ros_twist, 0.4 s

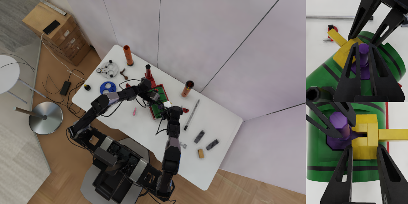R 440 -88 162, 46 54 -70, 78 -62 3, 28. L 437 -51 196, 10 -91 -41, -99 -11 0, 13. Camera 165 -159 1323, 22 14 -97, 53 -85 0

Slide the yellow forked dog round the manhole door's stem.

right_twist: {linear: {x: -0.003, y: 0.012, z: -0.002}, angular: {x: 0.00, y: 0.00, z: 0.00}}
right_gripper: {position: 0.000}
left_twist: {linear: {x: 0.000, y: 0.000, z: 0.000}, angular: {x: 0.00, y: 0.00, z: 0.00}}
left_gripper: {position: 0.000}
